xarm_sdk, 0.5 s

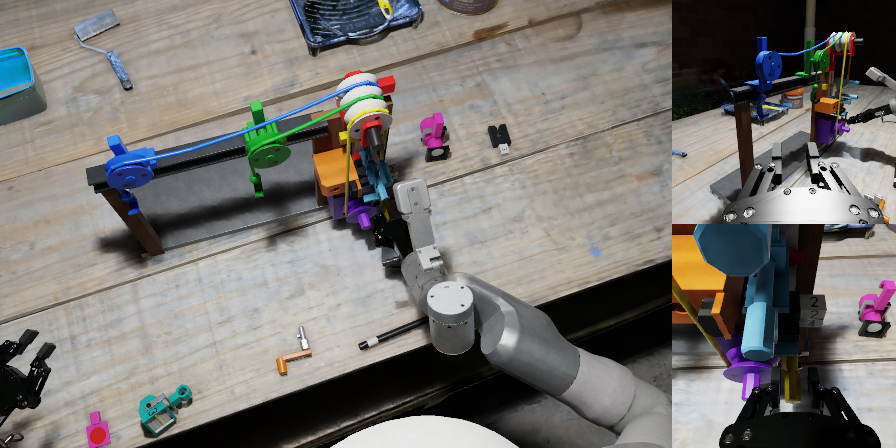R 482 -180 137, 86 -3 -50, -4 -100 0, 24. L 390 341 288, 60 -78 17, -80 -61 0, 23. Camera 119 34 1067, 37 -12 -92, -31 -95 0
right.set_servo_cartesian([481.9, -179.6, 137.4, 179.6, -59.9, -1.8])
right.set_gripper_position(300)
left.set_servo_cartesian([390.2, 340.8, 288.0, 0.7, -80.4, 126.6])
left.set_gripper_position(276)

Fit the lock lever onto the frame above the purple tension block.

right.set_servo_cartesian([450.4, -177.0, 155.7, 179.6, -59.9, -1.7])
right.set_gripper_position(309)
left.set_servo_cartesian([381.0, 305.3, 260.0, -88.7, -74.0, 206.0])
left.set_gripper_position(281)
